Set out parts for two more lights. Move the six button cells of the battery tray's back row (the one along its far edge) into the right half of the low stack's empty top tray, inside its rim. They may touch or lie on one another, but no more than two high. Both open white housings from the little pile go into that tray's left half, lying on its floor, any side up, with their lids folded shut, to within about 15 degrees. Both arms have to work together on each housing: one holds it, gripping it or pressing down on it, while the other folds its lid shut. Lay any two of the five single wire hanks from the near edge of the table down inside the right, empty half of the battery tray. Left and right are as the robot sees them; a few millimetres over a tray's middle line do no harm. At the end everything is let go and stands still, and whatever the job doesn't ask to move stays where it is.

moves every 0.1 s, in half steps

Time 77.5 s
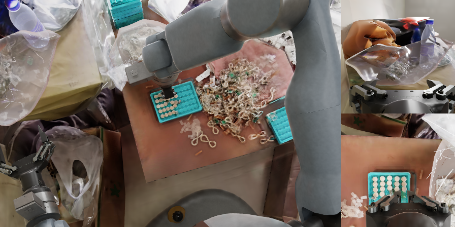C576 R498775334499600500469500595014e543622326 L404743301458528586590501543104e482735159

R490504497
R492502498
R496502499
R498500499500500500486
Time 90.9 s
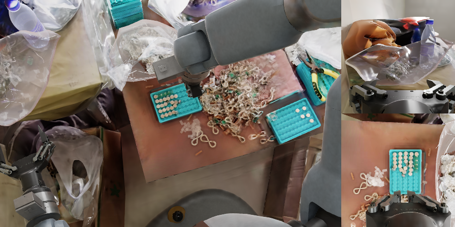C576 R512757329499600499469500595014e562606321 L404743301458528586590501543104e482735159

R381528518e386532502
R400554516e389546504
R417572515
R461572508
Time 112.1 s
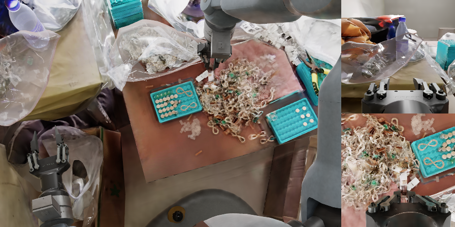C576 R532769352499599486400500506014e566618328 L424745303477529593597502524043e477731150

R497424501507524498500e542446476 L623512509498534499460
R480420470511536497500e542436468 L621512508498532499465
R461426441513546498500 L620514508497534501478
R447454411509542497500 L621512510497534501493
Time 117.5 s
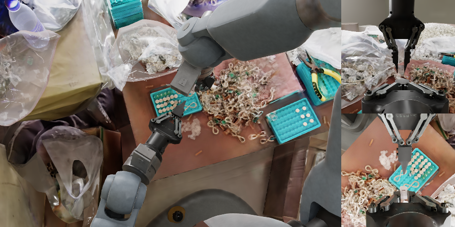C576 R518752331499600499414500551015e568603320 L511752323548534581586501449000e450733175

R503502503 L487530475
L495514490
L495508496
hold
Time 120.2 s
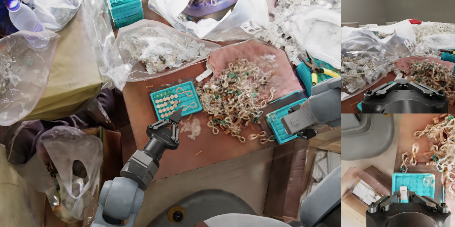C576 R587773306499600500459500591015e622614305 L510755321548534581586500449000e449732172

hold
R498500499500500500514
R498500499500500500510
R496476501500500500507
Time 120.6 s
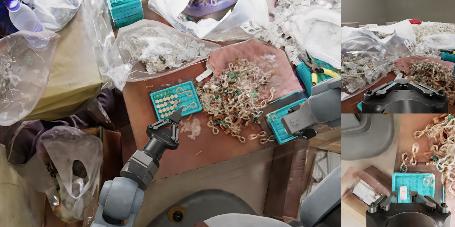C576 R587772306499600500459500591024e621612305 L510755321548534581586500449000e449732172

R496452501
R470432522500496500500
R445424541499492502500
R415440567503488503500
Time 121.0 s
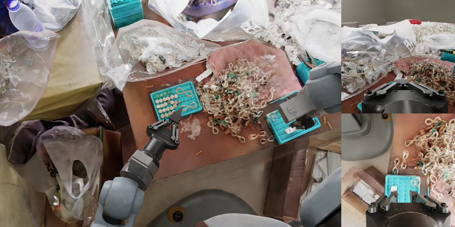C576 R580759312499600499456501590024e616603302 L510755321548534581586500449000e449732172

R404462576502488501500
R397482582502488501500
R398490586502488501500
R401498583501488503500
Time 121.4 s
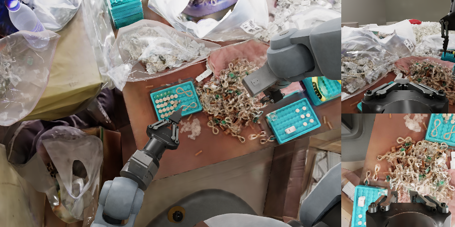C576 R559755327499600499448500585024e610608310 L510755321548534581586500449000e449732172

R402502586502488501500
R403510584500488500500
R400518585500488500500
R411536578502490501500
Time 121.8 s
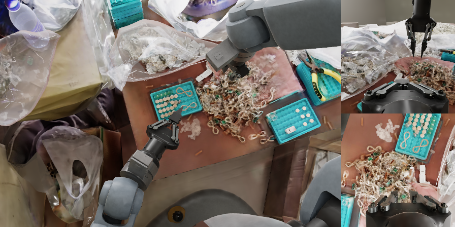C576 R539758344499600499440500580024e593613321 L510755321548534581586500449000e449732172

R417550574502490501500e412554549
R452556545501494498500e441554538
R477554524
R494532504
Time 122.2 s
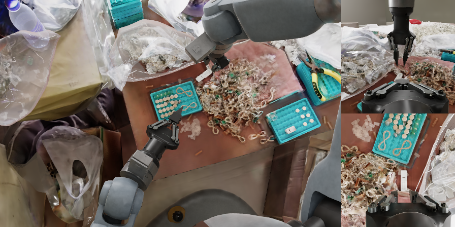C576 R531769351500600500438500578024e582622328 L510755321548534581586500449000e449732172

R497508501
R495498503
R496498501
R496498499
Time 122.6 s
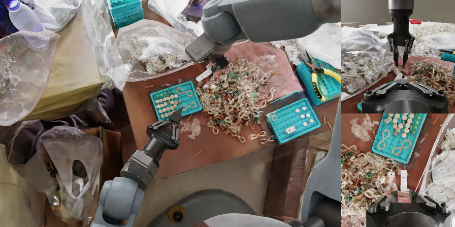C576 R531769352500600500438500578024e581623329 L510755321548534581586500449000e449732172

R496498499
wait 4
R498504499
R498510499
R500514500
R503516503
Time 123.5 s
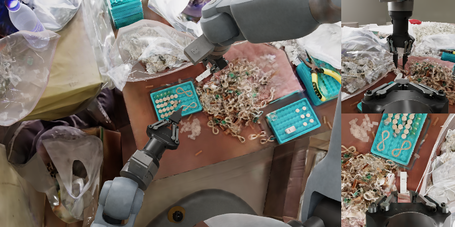C576 R530771351499600500437500578024e580623329 L510755321548534581586500449000e449732172

R501516503
R501512503
R501510503
R501512503
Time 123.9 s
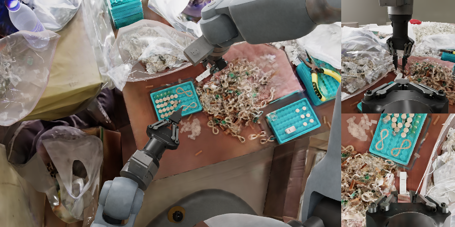C576 R530773352499600500437500578024e579625330 L510755321548534581586500449000e449732172

R502514501
R502514501
R501512503
R501512503
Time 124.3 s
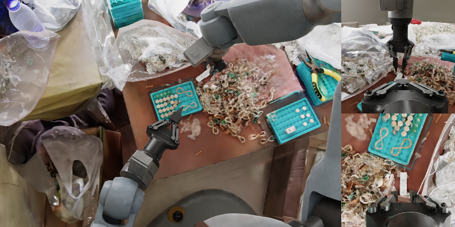C576 R530775352499600500437500578024e578626330 L510755321548534581586500449000e449732172

R501514503
R502516501
R502510501
R502510501
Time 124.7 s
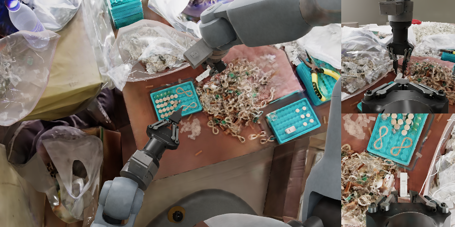C576 R530777352499600500437500578024e578628331 L510755321548534581586500449000e449732172

R501512503
R502516501
R502510501
R502506501500502500486
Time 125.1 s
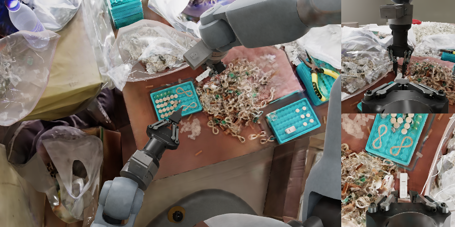C576 R530779352499600500437500578023e577629331 L510755321548534581586500449000e449732172

R502504501500502500486
R501502503500502500490
R503502503
R503502503
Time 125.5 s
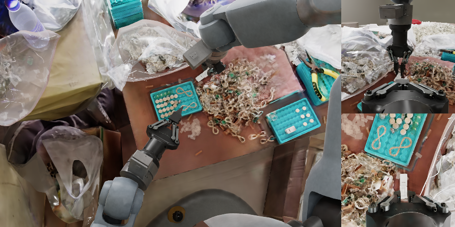C576 R530779352499600500438500578014e577629331 L510755321548534581586500449000e449732172

R504502501
R504502501500500500507
hold
R500484500
R499468502
R496438501500490500500
R498418499500482500500
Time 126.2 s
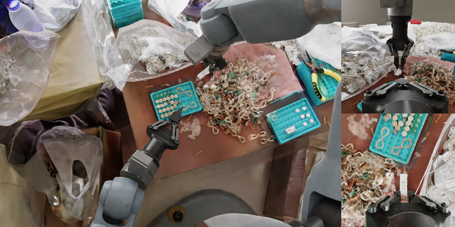C576 R530771352500600499435500576014e579624329 L510755321548534581586500449000e449732172

R483400480499474502500
R475392460499468502500
R455426424499466502500
R443464399500468500500e485472489
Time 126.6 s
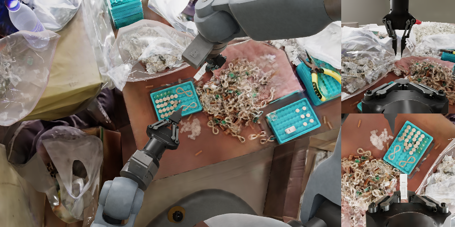C576 R524754343499600500420499561014e581612324 L510755321548534581586500449000e449732172

R452486402498474499500e480490498
R462492424500482500500
R481496462500490500500
R493498483
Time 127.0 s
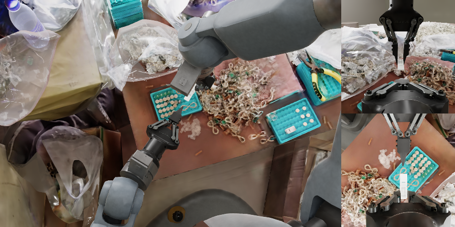C576 R518753331499600499414500552014e578610324 L510755321548534581586500449000e449732172

hold
hold
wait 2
L505498510
L510498520
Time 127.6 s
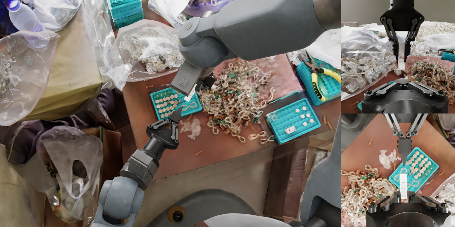C576 R518753331499600499414500551014e578610324 L510755322548534581586500449000e450732173

L517484526
L520476528
L517464525
L515456520
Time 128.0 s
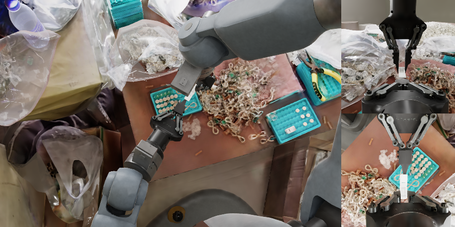C576 R518753331499600499414500551014e578610324 L513751326548535581586500449000e451734178

L516460522
L518468527
L517484525e496500532
L516498522e491498529
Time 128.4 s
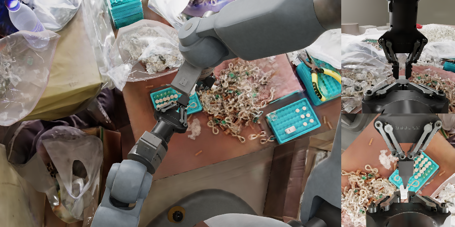C576 R518753331499600499414500551015e578610324 L515747330548534581586500449000e452734183

L513506519
R497498497 L511510518
R496498494 L511514516
R495498490 L510518514
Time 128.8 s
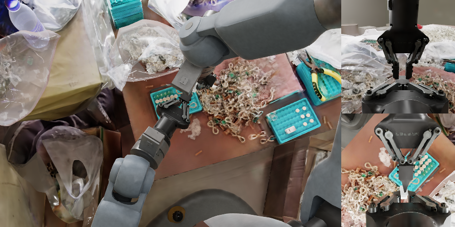C576 R519753332500600500414500552015e578610324 L517748333548533581586501449000e451734186

R493498489 L509520511e489496515
R494498492 L506520508e485494514
R494498492 L503522503
R494498494 L501524498
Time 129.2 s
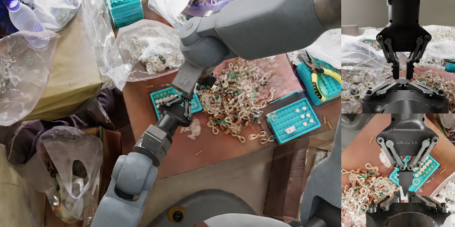C576 R519753332500600500414500552015e578610324 L518749335548532581586501449000e450734188

R494498494 L499520497
R495498496 L499516497
L501514498
L501514498
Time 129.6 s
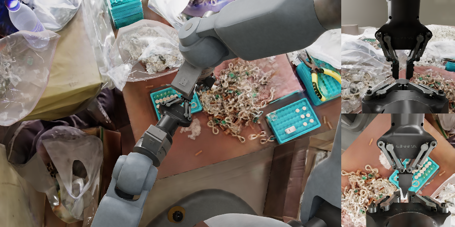C576 R518753331499600499414500551015e578610324 L518750335548533581586500449000e450734188

L499510497
L499510497
L501510498
L501510498
L499496496
L497480495
L485480476
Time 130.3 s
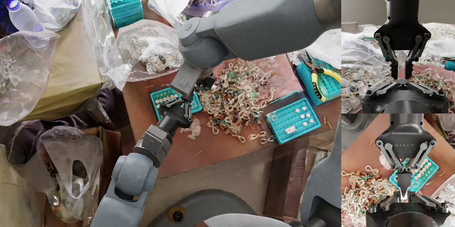C576 R518752331499600499414500551015e578610324 L517749333548534581586500449000e449733187

L473484460
R503502503 L469512448501500498530
L473528447503500499530e466480443
L479534462500500500524e473482460
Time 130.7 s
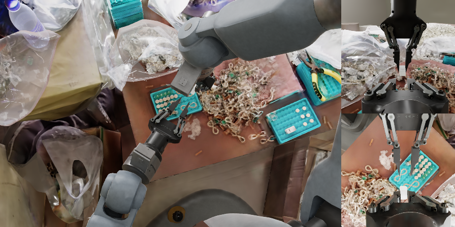C576 R518752331499600499414500551015e578610324 L511753324548534581586501449026e444730177

L489526475500502500507
L499510489
L499506496
L502498501
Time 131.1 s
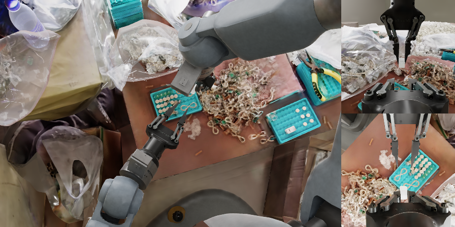C576 R518752331499600499414500551015e579610323 L510756321548534581586500449029e442729175

L502496501
L502496501
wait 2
R528500492500508500500
R554500484500514500500
R588500470498520499500
R607498463500526500500
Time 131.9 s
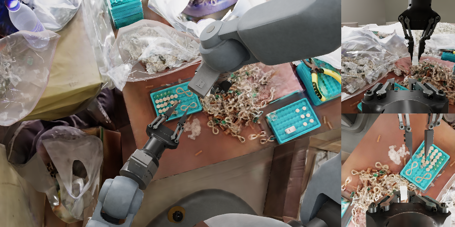C576 R531753329499600500421499561015e591610320 L510755321548534581586500449029e442729175

R617500458498528499500
R616498456497528501500
R616498460499530502500e628512430
R615502458499532502500
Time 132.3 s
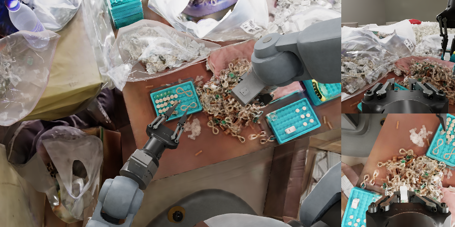C576 R557753322499600500436499577015e615611309 L510755321548534581586500449029e442729175

R613508457498532499500
R612514461498530499500
R602536466499528502500
R597558469500528500500
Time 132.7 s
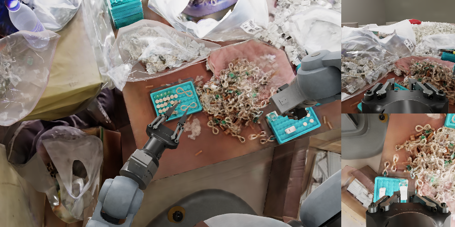C576 R579759315499600500454499589015e625609298 L510755321548534581586500449029e442729175

R561570476498518499500
R527572490
R507554498
R502534501
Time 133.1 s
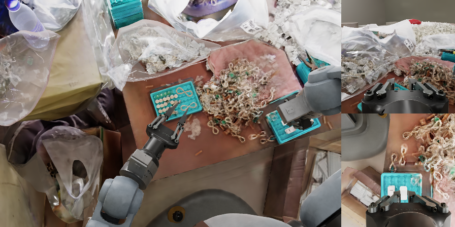C576 R584772312499600500459500591015e629618300 L510755321548534581586500449029e442729175

R501514504
hold
hold
hold
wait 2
